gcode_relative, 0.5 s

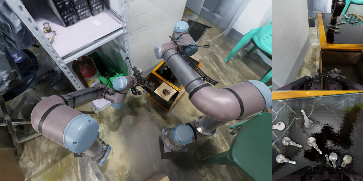R 510 -320 427, -1 0 -100, -64 76 0, 0. L 401 -127 388, 49 -54 -69, -72 -69 3, 4. Camera -144 -40 1262, 46 -2 -89, -5 -100 -1

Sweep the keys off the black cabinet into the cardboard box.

T1 G91 G1 X-41.0 Y43.5 Z0.5 A-0.1 B-0.1 C6.3 S0.0
T2 G91 G1 X0.0 Y0.0 Z0.0 A0.0 B0.0 C0.0 S0.0
